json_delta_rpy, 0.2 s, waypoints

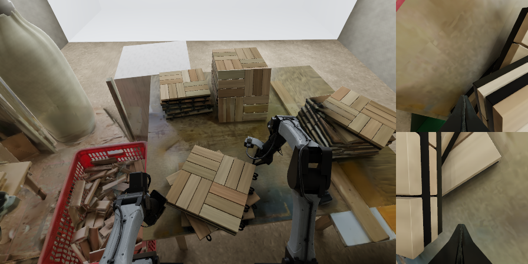R 411 -181 68, -16 45 -88, 87 -36 -34, 0. L 208 211 74, 31 -25 -92, 74 -55 40, 0. Camera -69 63 825, 66 1 -75, 1 -100 -1

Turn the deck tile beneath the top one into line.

{"right": {"position": {"x": 0.4, "y": 10.7, "z": 1.3}, "rotation": {"roll": 0.0, "pitch": 0.4, "yaw": 3.1}}, "left": {"position": {"x": -4.6, "y": -8.2, "z": -2.1}, "rotation": {"roll": -0.7, "pitch": 2.5, "yaw": 7.6}}}
